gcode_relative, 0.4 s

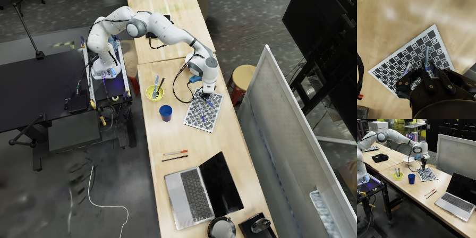R 491 571 30, 2 1 -100, -36 93 0, 26. Camera 1258 150 1371, -44 13 -89, 28 96 0

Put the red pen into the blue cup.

G91 G1 X36.9 Y-45.0 Z14.0 A-0.5 B-0.5 C7.7 S45.1
